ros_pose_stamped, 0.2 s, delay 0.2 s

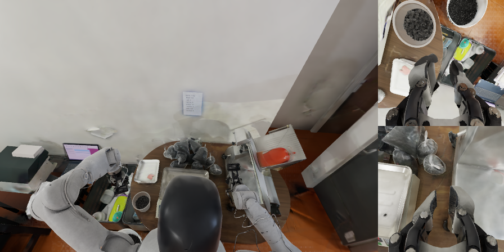R 456 -248 277, 80 11 -59, 15 -99 2, 19. L 335 398 240, -25 -13 -96, -45 89 0, 18. Camera -42 -8 1214, 69 4 -72, 8 -100 2
right_pose: {position: {x: 0.4558, y: -0.2485, z: 0.2772}, orientation: {x: -0.888, y: -0.071, z: -0.454, w: 0.024}}
right_gripper: {position: 0.0190}
left_pose: {position: {x: 0.3346, y: 0.3981, z: 0.2396}, orientation: {x: 0.230, y: -0.962, z: 0.034, w: 0.140}}
left_gripper: {position: 0.0181}

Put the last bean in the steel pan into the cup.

left_pose: {position: {x: 0.3436, y: 0.4352, z: 0.2763}, orientation: {x: 0.234, y: -0.963, z: 0.033, w: 0.131}}
left_gripper: {position: 0.0192}
